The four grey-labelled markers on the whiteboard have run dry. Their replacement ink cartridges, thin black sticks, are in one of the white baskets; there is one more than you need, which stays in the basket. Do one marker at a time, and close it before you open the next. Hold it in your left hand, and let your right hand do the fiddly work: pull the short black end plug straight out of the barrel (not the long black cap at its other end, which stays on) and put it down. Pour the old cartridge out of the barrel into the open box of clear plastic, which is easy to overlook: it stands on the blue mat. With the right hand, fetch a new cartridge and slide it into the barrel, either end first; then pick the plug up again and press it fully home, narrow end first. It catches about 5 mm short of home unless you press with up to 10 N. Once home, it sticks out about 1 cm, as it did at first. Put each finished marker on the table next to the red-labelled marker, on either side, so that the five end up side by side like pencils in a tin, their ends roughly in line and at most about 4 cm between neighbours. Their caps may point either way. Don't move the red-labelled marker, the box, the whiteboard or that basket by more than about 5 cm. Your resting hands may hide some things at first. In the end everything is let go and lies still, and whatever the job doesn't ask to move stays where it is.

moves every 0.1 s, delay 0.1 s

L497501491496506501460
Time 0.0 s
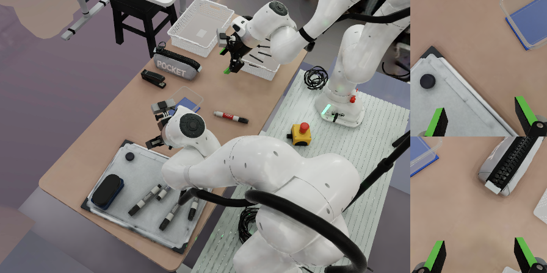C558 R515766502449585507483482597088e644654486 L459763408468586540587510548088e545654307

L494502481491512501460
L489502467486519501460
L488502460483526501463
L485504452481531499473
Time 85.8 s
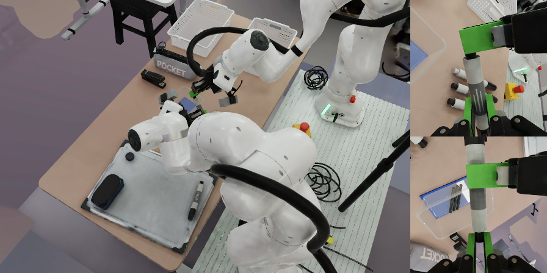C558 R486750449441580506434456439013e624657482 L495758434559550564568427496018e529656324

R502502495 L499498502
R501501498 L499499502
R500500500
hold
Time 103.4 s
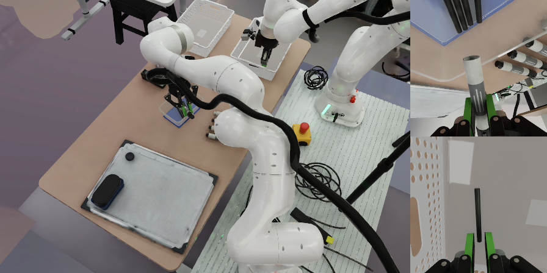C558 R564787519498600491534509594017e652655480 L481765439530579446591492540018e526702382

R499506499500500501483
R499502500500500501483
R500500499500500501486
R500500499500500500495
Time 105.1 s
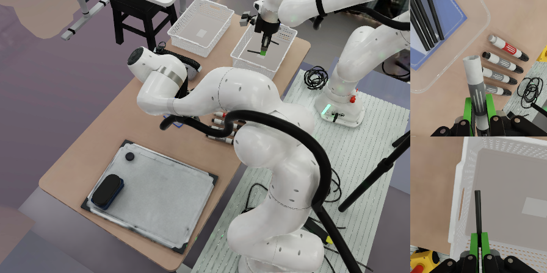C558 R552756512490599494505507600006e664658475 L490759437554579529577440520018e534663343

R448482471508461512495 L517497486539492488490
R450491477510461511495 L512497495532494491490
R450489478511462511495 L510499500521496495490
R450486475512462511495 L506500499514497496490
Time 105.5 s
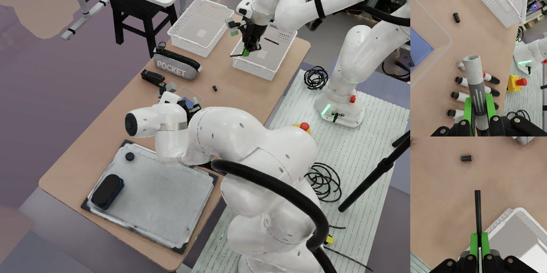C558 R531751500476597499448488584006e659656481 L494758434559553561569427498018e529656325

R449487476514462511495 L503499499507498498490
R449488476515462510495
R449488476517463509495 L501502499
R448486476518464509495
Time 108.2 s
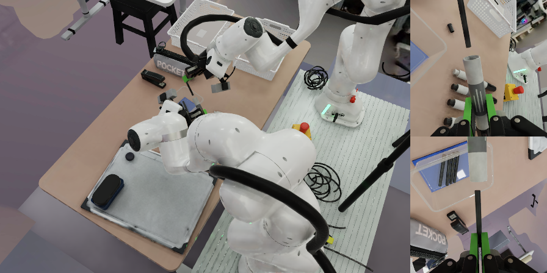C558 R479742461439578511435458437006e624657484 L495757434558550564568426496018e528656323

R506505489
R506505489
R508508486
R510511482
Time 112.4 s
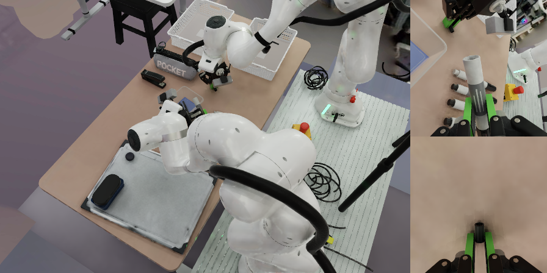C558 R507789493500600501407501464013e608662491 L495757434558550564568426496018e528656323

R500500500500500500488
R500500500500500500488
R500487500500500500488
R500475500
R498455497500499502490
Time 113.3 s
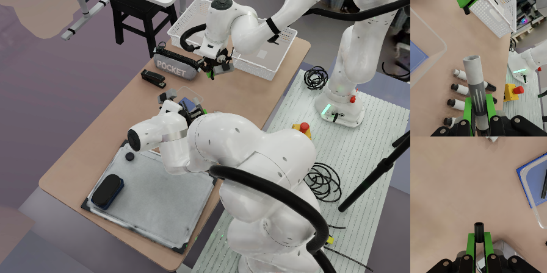C558 R498762483482598502412484456013e621657487 L495757434558550564568426496018e528656323

R464464454506490524490
R465463459506491524490
R467465460507491523490
R480480465506494516490
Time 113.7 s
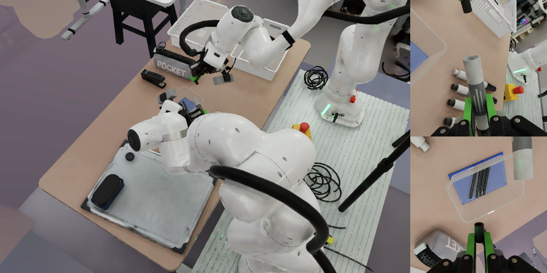C558 R483746464448586505430461440013e625656484 L495757434558550564568426496018e528656323

R490492469504497510490
R502505474502499504490
R507509477
R507508489
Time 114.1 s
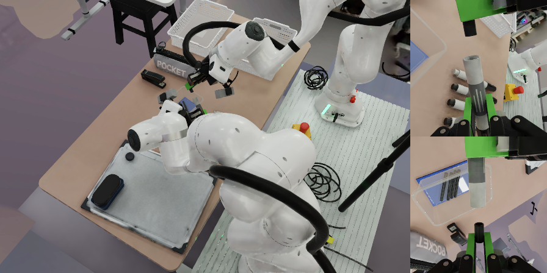C558 R483746453441581507435458437013e624657483 L495757434558550564568426496018e528656323

R501502498
R498499502
hold
hold
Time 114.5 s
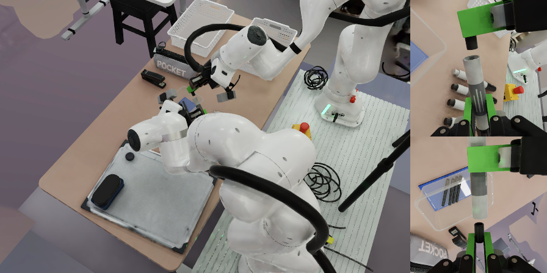C558 R484747452441581507435458437013e624657483 L495757434558550564568426496018e528656323

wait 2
R500503498499500500490
R500505496498499499490
R501505494
R503504494
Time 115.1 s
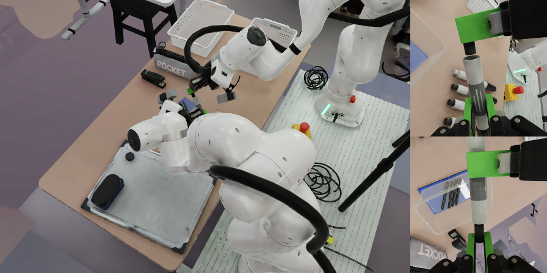C558 R484748451442581505435457437013e623657483 L495757434558550564568426496018e528656323

R504503494
R504504495
R503503495
R504504493
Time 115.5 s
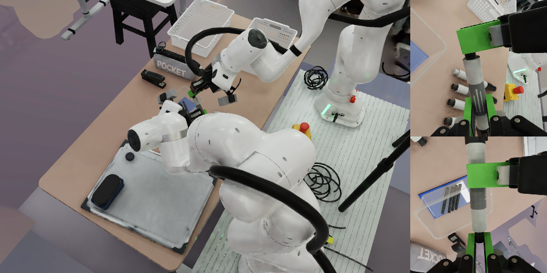C558 R485749449442581505435457437013e623657483 L495758434558550564568426496018e528656323

R504503494
R503502495 L499498501
R501501499
R500500501
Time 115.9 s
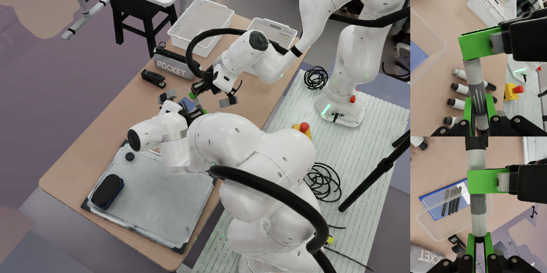C558 R485750448441581505435457437013e623657482 L495757434558550564568427496018e528656323

hold
hold
hold
hold
hold
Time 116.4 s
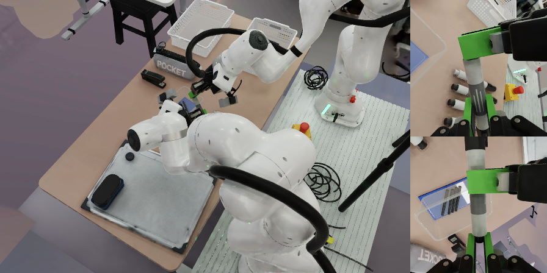C558 R485750448441581505435457437013e623657482 L495757434558550564568426496018e528656323

R501501500500500500523
R501501500500500500523
R500500500500500500523
R498497500500500501514 L500502500
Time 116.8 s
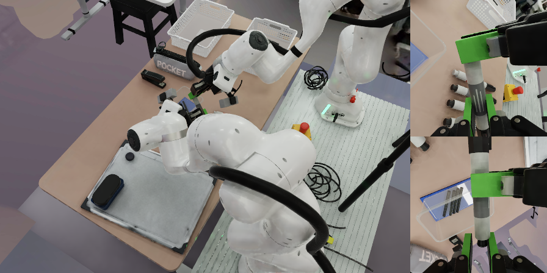C558 R485750448442581505435457437034e623657483 L495757434558550564568426495018e528656323

R492491511500501501506 L500502500
R487486523 L500502500
R493483545 L505504496492498501490
R503486557 L509504492485494501490
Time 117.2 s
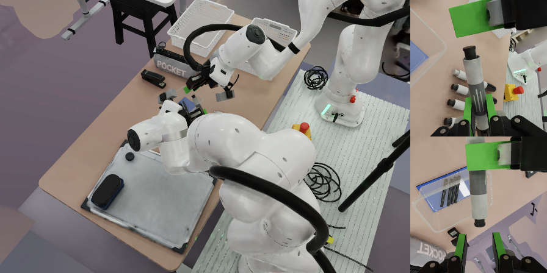C558 R482745462441581506434457438037e627656484 L496759433557555562568427503018e527656317

R515490560 L516503486476489503490
R518493556 L517505481474487503490
R512497528 L512505486480490504490
R507497518 L512505487481489504490
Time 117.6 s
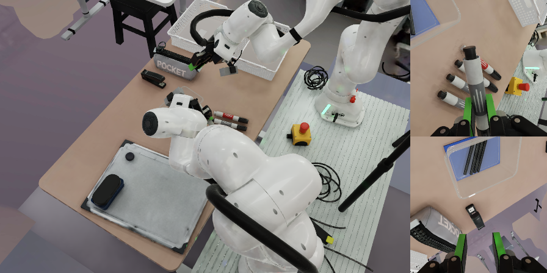C558 R488742481441581506435457438037e633655486 L501760428546573551568434533018e527655307

R502499504 L508506488484489503490
R505498517 L514505486481488506490
R503498510 L510504488485489504490
R502499505 L512510485481486507490
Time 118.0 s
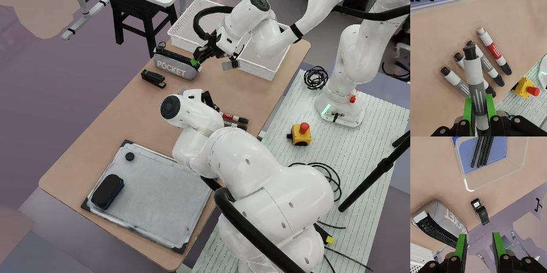C558 R489742485441581506435457438037e635654486 L506763423533588535561452563018e531655303

R500500498 L508508489486487506490
L513512485482485509490
L509508489487487506490
L511515485484485510490
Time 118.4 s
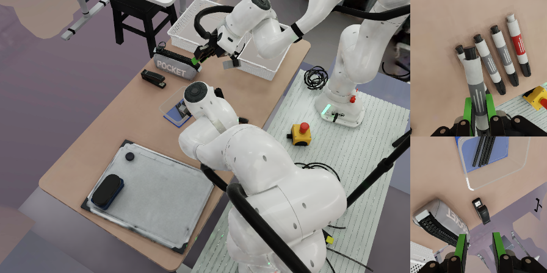C558 R489742484441581506435457438037e635654486 L511767419519596521552472580018e535654304

L513520484481479512490
L514521485482483513490
L510513492489488510490
L499505494495494504490
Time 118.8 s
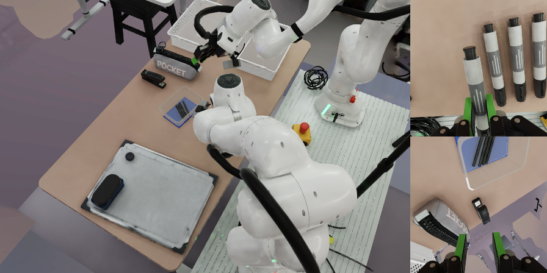C558 R489742484441581506435457438037e635654486 L517774413501600502533497595018e539654308

L498501497
hold
hold
hold
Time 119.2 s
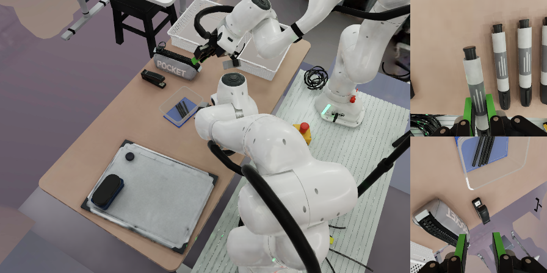C558 R489742484441581506435457438037e635654486 L516774413500600501532499595018e539654311

L493511503
L487522507
L488529507
L495527505
L500519502
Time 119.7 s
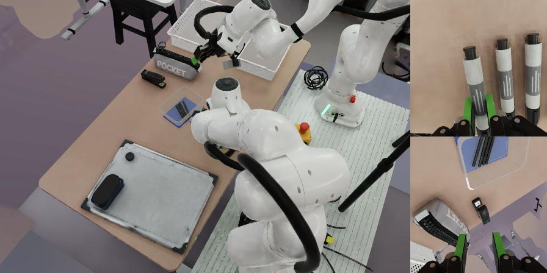C558 R489742484441581506435457438037e635654486 L512784415500600500532499595018e538654318

L500516500
L500508500501500500514
L500502500501500500508
L501499500500500500508
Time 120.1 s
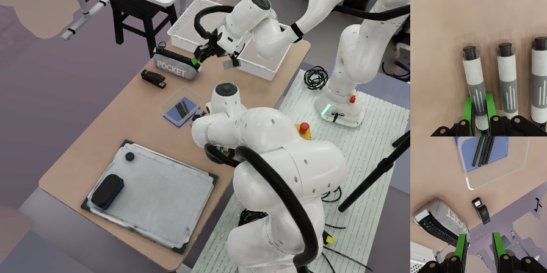C558 R489742484441581506435457438037e635654486 L512788415500600501532499595025e538655322

hold
hold
hold
L500487499
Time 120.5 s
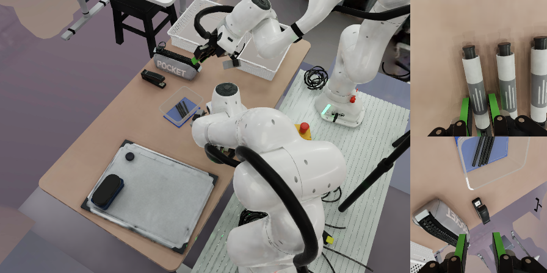C558 R489742484441581506435457438037e635654486 L512788415500600501532499595026e538654319

L500474499
L501458499
L503454498
L508451497500500501534
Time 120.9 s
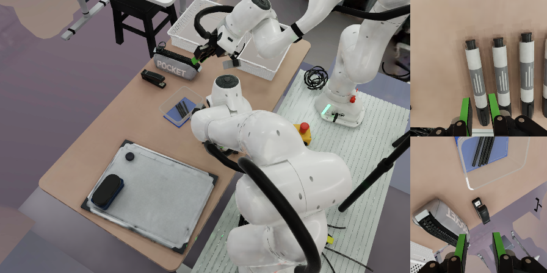C558 R489742484441581506435457438037e635654486 L513771415501600502532498595027e539654310

L511450496500500501534
L510460496499500501532
L506472497499500500522
L502490500499500500513
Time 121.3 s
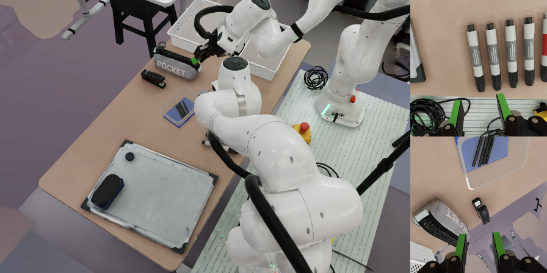C558 R489742484441581506435457438037e635654486 L517756413500600501532499595059e540654301

L501497500
hold
hold
hold
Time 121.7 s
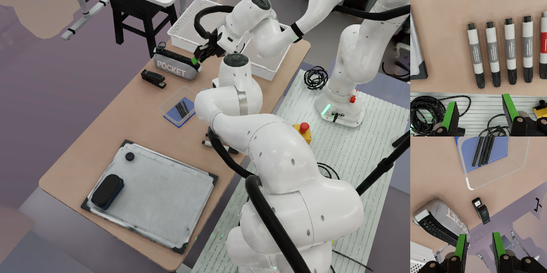C558 R489742484441581506435457438037e635654486 L517756413500600501532499595061e540654301

hold
hold
hold
hold
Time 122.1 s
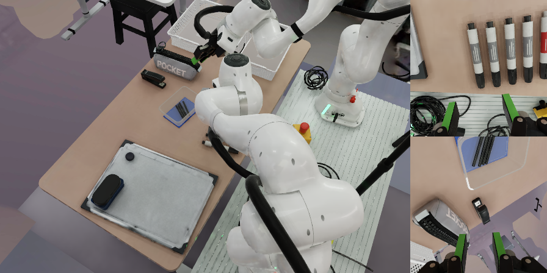C558 R489742484441581506435457438037e635654486 L517756413500600501532499595061e540654301

hold
hold
hold
hold
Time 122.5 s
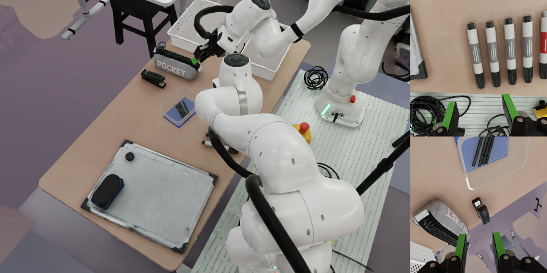C558 R489742484441581506435457438037e635654486 L517756413500600501532499595061e540654301

hold
hold
hold
hold
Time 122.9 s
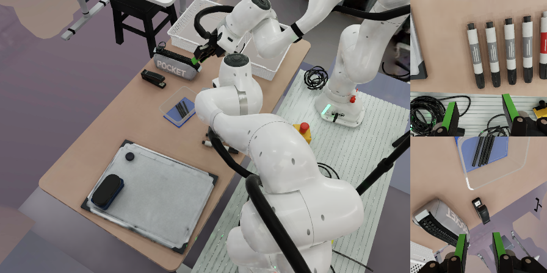C558 R489742484441581506435457438037e635654486 L517756413500600501532499595061e540654301

done
